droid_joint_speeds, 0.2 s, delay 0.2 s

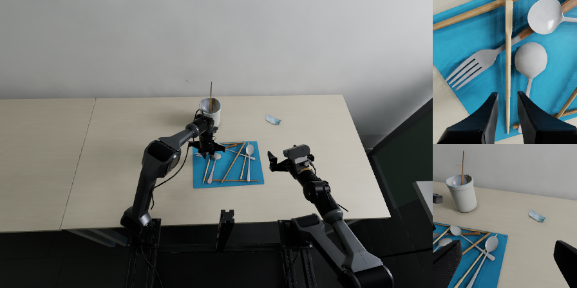R joints 13 42 -22 14 10 -16, 252 -233 245, 87 23 -44, 26 -97 1, 100. L joints -34 127 -94 -8 69 -15, 330 54 53, -15 -7 -99, -22 -97 11, 21. Camera -188 39 1046, 51 -2 -86, 0 -100 2

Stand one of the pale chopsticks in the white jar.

[0.00, 0.00, 0.00, 0.00, 0.00, 0.00, 0.00, -0.03, 0.09, 0.07, -0.01, -0.15, 0.00, 0.78]
